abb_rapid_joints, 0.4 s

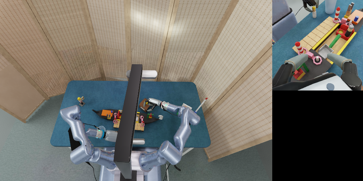R joints 60 -71 -5 -61 -116 54 90, 420 -126 176, -49 66 -58, 82 58 -3, 37, tips 3 70 132, 5 129 139, -7 87 84, -25 86 81, -44 91 80. L joints -68 -73 35 -103 109 59 44, 196 149 54, 22 8 -97, -19 -97 -12, 34, tips -1 66 136, 1 123 144, 11 83 87, 29 83 82, 48 89 80. Camera -164 -31 1333, 55 0 -83, 2 -100 2
T_ROB_R: MoveAbsJ [59.7,-70.6,-4.6,-61.0,-116.0,54.2,90.1], vmax, fine, tool0;
T_ROB_R: g_MoveTo 37.3;
T_ROB_R: Set_thumb [3.1,69.5,132.1];
T_ROB_R: Set_index [5.0,129.2,139.4];
T_ROB_R: Set_middle [-6.9,86.8,83.7];
T_ROB_R: Set_ring [-25.1,86.3,80.8];
T_ROB_R: Set_little [-44.3,90.8,80.2];
T_ROB_L: MoveAbsJ [-67.9,-73.3,35.4,-103.0,109.0,59.3,43.7], vmax, fine, tool0;
T_ROB_L: g_MoveTo 34.2;
T_ROB_L: Set_thumb [-0.7,65.6,136.4];
T_ROB_L: Set_index [0.9,122.7,144.1];
T_ROB_L: Set_middle [11.1,82.8,86.9];
T_ROB_L: Set_ring [29.0,83.5,82.3];
T_ROB_L: Set_little [47.8,89.5,80.0];

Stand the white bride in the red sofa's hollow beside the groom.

T_ROB_R: MoveAbsJ [59.7,-70.7,-4.5,-60.9,-115.9,54.2,90.0], vmax, fine, tool0;
T_ROB_R: g_MoveTo 43.2;
T_ROB_R: Set_thumb [3.1,69.7,132.1];
T_ROB_R: Set_index [5.0,128.9,139.3];
T_ROB_L: MoveAbsJ [-68.0,-73.5,35.1,-103.0,108.8,59.3,43.7], vmax, fine, tool0;
T_ROB_L: g_MoveTo 0.0;
T_ROB_L: Set_thumb [-0.7,71.9,134.8];
T_ROB_L: Set_index [1.1,115.5,141.8];
